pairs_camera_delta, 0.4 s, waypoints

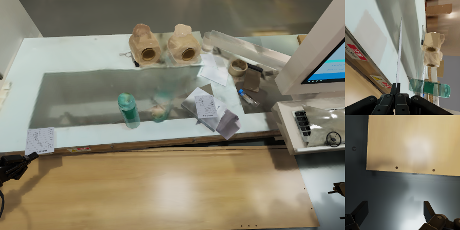R 655 362 751, -13 51 85, -9 -86 50, 88. L -524 155 705, 56 -45 69, 23 -72 -66, 2. Camera 893, 3 -51 -86

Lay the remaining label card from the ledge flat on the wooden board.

R: position x=+0 y=+0 z=+0 grip=+1 | L: position x=+150 y=+81 z=-18 rotation rx=-6.0 ry=+7.7 rz=+29.4 grip=-2
